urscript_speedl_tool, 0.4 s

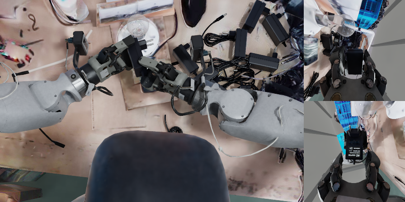R -20 1081 269, -86 18 48, 8 97 -23, 69. L -51 1099 326, 80 8 59, -8 -97 24, 53. Camera 1280, 0 99 17, 100 0 0

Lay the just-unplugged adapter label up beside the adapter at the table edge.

speedl(in_tool([0.000, -0.001, 0.029, 0.00, 0.00, 0.00]), a=5) # right
rq_move(108) # right
speedl(in_tool([0.001, 0.000, 0.000, 0.00, 0.00, 0.00]), a=5) # left
rq_move(232) # left
